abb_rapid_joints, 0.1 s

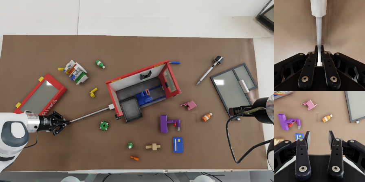R joints 14 -18 -8 -112 -3 94 5, 457 -360 340, 0 0 -100, 6 -100 0, 40. L joints 1 -4 8 -148 -39 126 -72, 397 392 22, -4 -53 -84, 91 33 -25, 8. Camera 451 20 890, 14 -2 -99, 0 -100 2
T_ROB_R: MoveAbsJ [14.1,-18.3,-7.9,-111.8,-3.2,93.9,4.9], vmax, fine, tool0;
T_ROB_R: g_MoveTo 40.0;
T_ROB_L: MoveAbsJ [1.1,-4.4,8.4,-147.9,-39.2,126.4,-72.3], vmax, fine, tool0;
T_ROB_L: g_MoveTo 8.2;

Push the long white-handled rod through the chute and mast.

T_ROB_R: g_MoveTo 39.8;
T_ROB_L: MoveAbsJ [0.5,-4.1,7.8,-147.6,-39.9,126.7,-72.8], vmax, fine, tool0;
T_ROB_L: g_MoveTo 0.0;
